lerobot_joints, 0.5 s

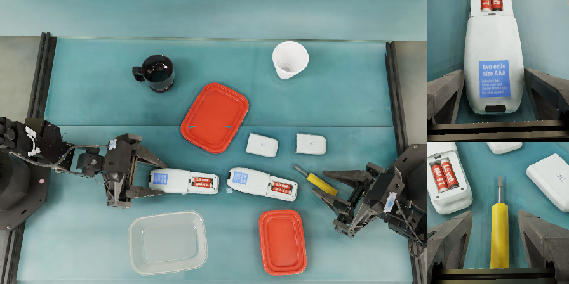R joints 48 14 77 81 -63 1, 11 -223 33, 49 74 -46, 83 -56 -1, 41. L joints 9 11 68 16 -44 -4, 15 126 16, -6 -81 -59, -100 7 1, 52. Camera -144 7 835, 29 1 -96, 2 -100 0
{"right_j1.pos": 47.7, "right_j2.pos": 13.9, "right_j3.pos": 76.7, "right_j4.pos": 80.7, "right_j5.pos": -62.9, "right_j6.pos": 1.1, "right_grip.pos": 61, "left_j1.pos": 9.2, "left_j2.pos": 10.8, "left_j3.pos": 68.4, "left_j4.pos": 16.2, "left_j5.pos": -43.6, "left_j6.pos": -3.9, "left_grip.pos": 78}

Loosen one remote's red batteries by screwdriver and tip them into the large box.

{"right_j1.pos": 46.3, "right_j2.pos": 20.9, "right_j3.pos": 75.9, "right_j4.pos": 77.6, "right_j5.pos": -64.6, "right_j6.pos": 7.6, "right_grip.pos": 60, "left_j1.pos": 9.1, "left_j2.pos": 10.9, "left_j3.pos": 68.6, "left_j4.pos": 16.3, "left_j5.pos": -43.6, "left_j6.pos": -3.9, "left_grip.pos": 18}
